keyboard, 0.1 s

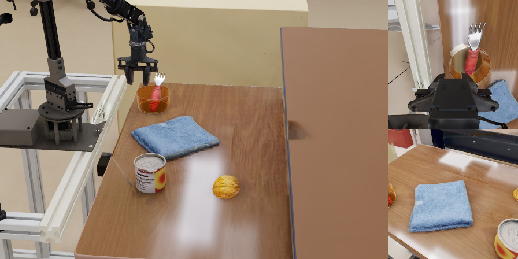R -135 671 1444, 0 100 1, 99 0 -15, 28. Camera 748, 0 49 87, 100 0 0

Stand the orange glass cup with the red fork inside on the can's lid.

> a1 f2 w2 x1
